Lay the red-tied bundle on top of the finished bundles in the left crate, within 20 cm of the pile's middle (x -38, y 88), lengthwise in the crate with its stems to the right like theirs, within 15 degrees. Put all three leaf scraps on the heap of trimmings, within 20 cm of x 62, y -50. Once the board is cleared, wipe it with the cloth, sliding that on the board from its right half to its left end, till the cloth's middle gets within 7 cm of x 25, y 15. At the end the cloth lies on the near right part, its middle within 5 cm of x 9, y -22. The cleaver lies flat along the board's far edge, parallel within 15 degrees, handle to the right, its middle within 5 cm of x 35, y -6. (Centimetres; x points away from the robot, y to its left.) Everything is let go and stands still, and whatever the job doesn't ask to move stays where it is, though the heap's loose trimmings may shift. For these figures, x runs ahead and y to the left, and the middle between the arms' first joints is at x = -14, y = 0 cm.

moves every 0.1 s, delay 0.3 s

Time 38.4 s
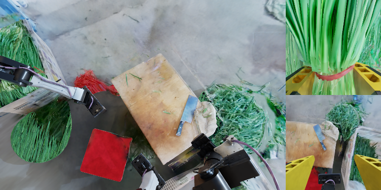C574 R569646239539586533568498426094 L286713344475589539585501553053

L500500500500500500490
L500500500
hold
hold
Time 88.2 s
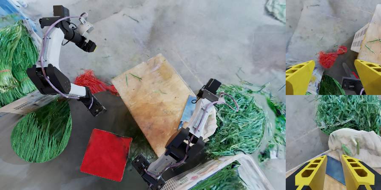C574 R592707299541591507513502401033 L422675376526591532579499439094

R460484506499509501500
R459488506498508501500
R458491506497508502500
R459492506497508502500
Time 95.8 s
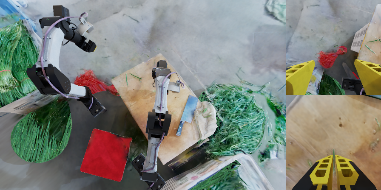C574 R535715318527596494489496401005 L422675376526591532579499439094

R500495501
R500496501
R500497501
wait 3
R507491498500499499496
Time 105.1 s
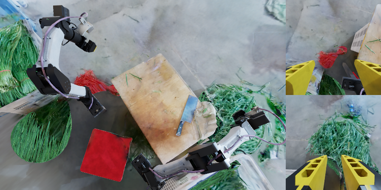C574 R646709281552577537561497421033 L422675376526591532579499439094

R461474518501493496500
R461472519502493495500
R462473518501493495500
R461475518501493496500
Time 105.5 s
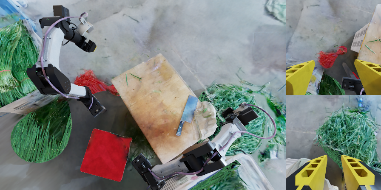C574 R631711285545581538568497427033 L422675376526591532579499439094

R461476518501493496500
R462478516501493497500
R461479515500493497500
R460480515500494497500
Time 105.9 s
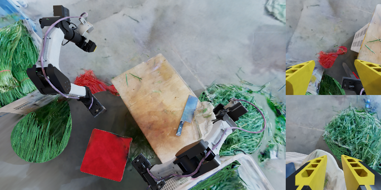C574 R618709290541581541574497433033 L422675376526591532579499439094

R460481514500494497500
R459481514500494497500
R460481514501494497500
R462481513501495497500
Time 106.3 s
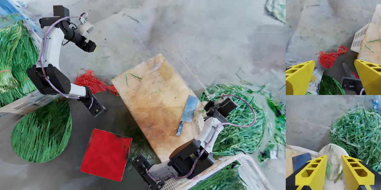C574 R605708295536582543580496440033 L422675376526591532579499439094

R461482513501495498500
R460483513501495498500
R460484512500496498500
R459485512500496499500
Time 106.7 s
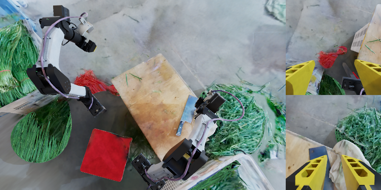C574 R591708300532583545585495448033 L422675376526591532579499439094

R459485512500496499500
R459486509500496500500
R458487508499496500500
R457488507498496500500
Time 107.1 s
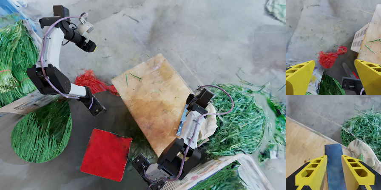C574 R578707305529584547589495455033 L422675376526591532579499439094

R459489506498497500500
R458490506498497501500
R458490505498497501500
R459489505498497501500
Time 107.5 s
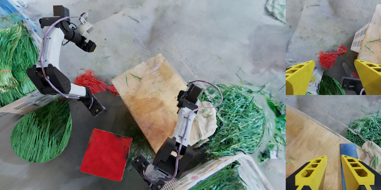C574 R564706310525584548592494462033 L422675376526591532579499439094

R459488506498496500500
R459487507498496500500
R461486508499496500500
R461484510500497500500
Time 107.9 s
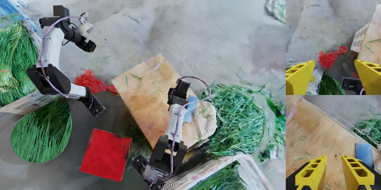C574 R551707314520586547595495470033 L422675376526591532579499439094

R461485512499497500500
R462487511499497500500
R462491511498496500500
R461498509496496500500
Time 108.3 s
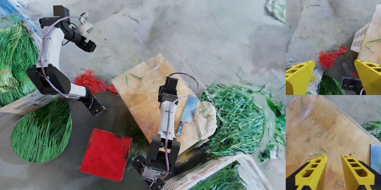C574 R537706318515587547597495477033 L422675376526591532579499439094

R462502508495497500500
R461501509495496501500
R461499509496496501500
R463497509496497500500
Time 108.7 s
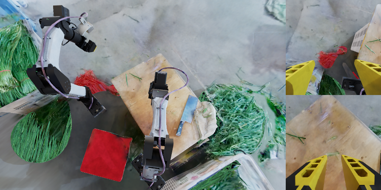C574 R523703323511587549599496485033 L422675376526591532579499439094

R461498508496497500500
R460499508496496500500
R462500507495496500500
R463502507495496500500
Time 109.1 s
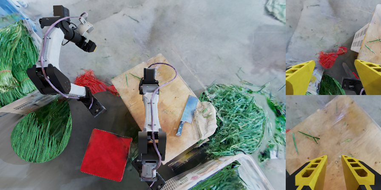C574 R510704328506588547600497493033 L422675376526591532579499439094

R462504507495497500500
R463506506495497500500
R462510506495496500500
R464513505495495500500
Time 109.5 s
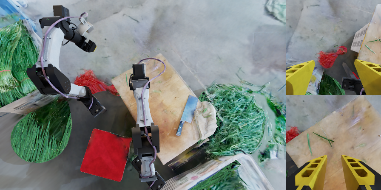C574 R496704332502589546600498500033 L422675376526591532579499439094

R467514505495495500500
R477510501495497500500
R481510500496497500500
R485510498496498500500
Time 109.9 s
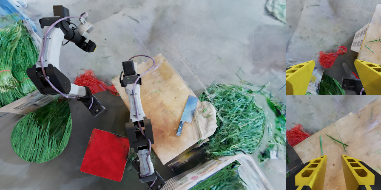C574 R484707336498590544600498507033 L422675376526591532579499439094

R486511499497497500500
R485511499497497500500
R486509498497497500500
R488505500498497500500
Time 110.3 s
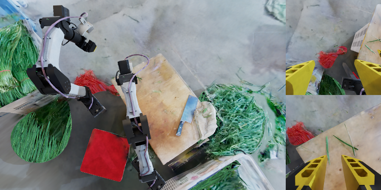C574 R478711338497591542599499511033 L422675376526591532579499439094

R489504499
R490504499498498500500
R490505498498497500500
R490505498498497500500
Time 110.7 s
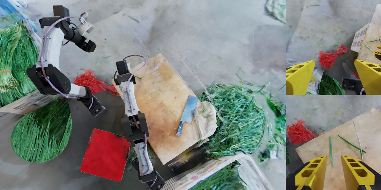C574 R475715339495591541599499513033 L422675376526591532579499439094

R492503497498498500500
R494501498
R495499498
R496498497
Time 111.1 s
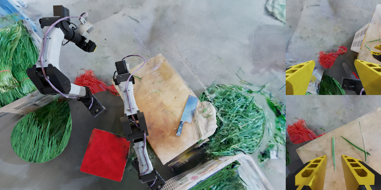C574 R473717339494591540599500514033 L422675376526591532579499439094

R496498497
R496499497
R496499497
R498500498
R500501498
R501501499
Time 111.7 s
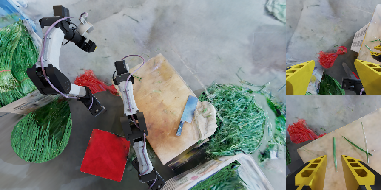C574 R472716339494591540599500515033 L422675376526591532579499439094

R501501499
hold
hold
hold
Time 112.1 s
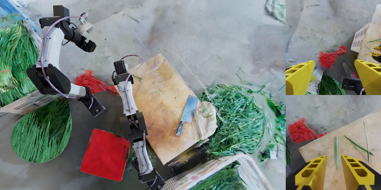C574 R472716338494592539599500516033 L422675376526591532579499439094

R502503501
R502506501
R503509501
R504511501
R505513501
R505515501
R504513501
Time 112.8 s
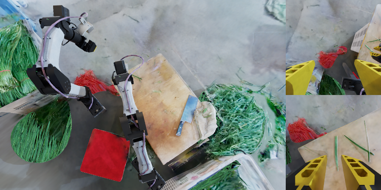C574 R472717338494592539599500516033 L422675376526591532579499439094

R504514500
R503514500
R503515500
R503514501
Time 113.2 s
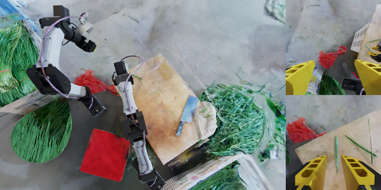C574 R472719338494592539599500516033 L422675376526591532579499439094

R503516500
R504519498
R500500500500500500500
R500500500500500500500
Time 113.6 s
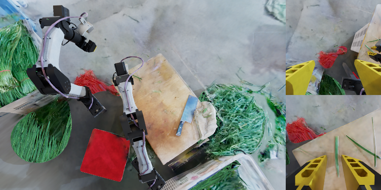C574 R471721339494591540599500516033 L422675376526591532579499439094

hold
R503501500
R503501501500501500466
R503501500500501500466
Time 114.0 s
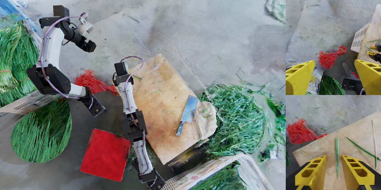C574 R471721340493591541599500516033 L422675376526591532579499439094

R503501501500501500487
R503501500500501500494
R503501500500501500494
R502501500500500500494
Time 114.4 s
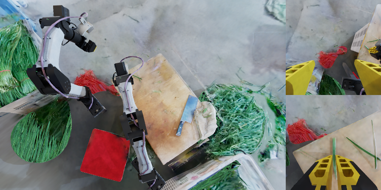C574 R471721340493591541599500516006 L422675376526591532579499439094

R501486500
R500471500
R500471500
R500478501
R501490497
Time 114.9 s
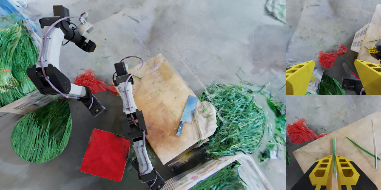C574 R471720340493591541599500516006 L422675376526591532579499439094

R501493496
R500492498
R500491500
R500491500
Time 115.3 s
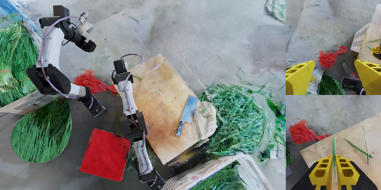C574 R471716340493591541599500516006 L422675376526591532579499439094

R500491501
R500491502
R499491502
R500491502
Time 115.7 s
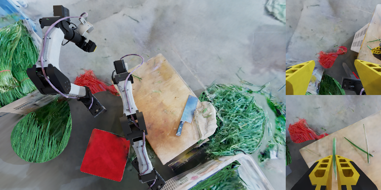C574 R471716339494592539599500516006 L422675376526591532579499439094

R500491502
R500493501
R500493501
R500495501
hold
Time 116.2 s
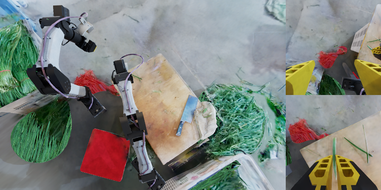C574 R471715340493592540599500516006 L422675376526591532579499439094

hold
R500502500
R500502500
R500502500
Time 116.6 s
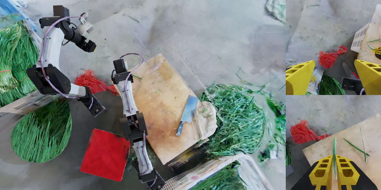C574 R471713340493591541599500516006 L422675376526591532579499439094

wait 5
R514483495501504499494
R527464489501508499494
R539458485502511498494
R544460483502512498494
R544472481501512497494
R531492483498509497494
R531503482497508497494
R535506481497508498494
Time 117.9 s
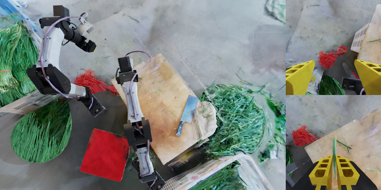C574 R481699338496589546600500508006 L422675376526591532579499439094

R541502479499508498494
R534495488502507498494
R534493491504507498494
R534496491504506498494
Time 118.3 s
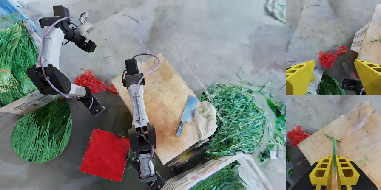C574 R492698332501590544600498501006 L422675376526591532579499439094

R538503485502506497494
R531503489501505498494
R533502490502505498494
R534501489503505498494
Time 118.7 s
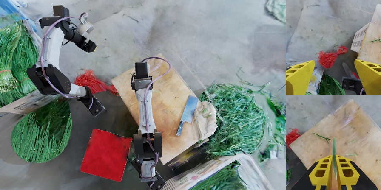C574 R503695328505589545600498493006 L422675376526591532579499439094

R539503484503506497494
R530501489502504498494
R532500491503504498494
R532502490503504498494
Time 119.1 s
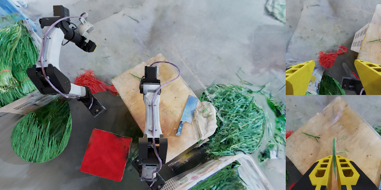C574 R515695323509589546599497486006 L422675376526591532579499439094

R536504485502505498494
R529503488502504499494
R530501489502504499494
R531502488502504499494
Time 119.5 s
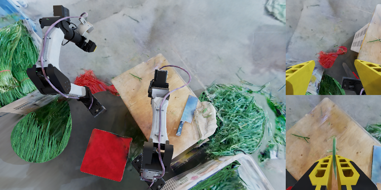C574 R526695319513587547598496480006 L422675376526591532579499439094

R536504485502505499494
R528504488501503499494
R530504488502504498494
R530503488502503498494
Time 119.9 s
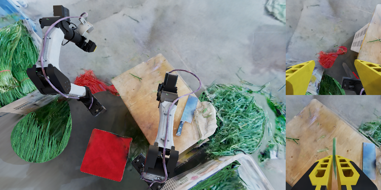C574 R538694315517587547596496474006 L422675376526591532579499439094

R535504485502504498494
R528503489502503499494
R530503488502504499494
R531503488502504499494
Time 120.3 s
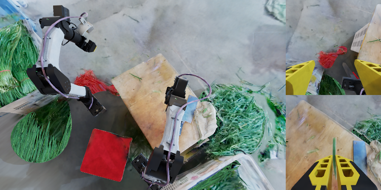C574 R549695311521586547595495468006 L422675376526591532579499439094

R535504486502504499494
R528504488501503499494
R529505488501504499494
R530506487501504499494
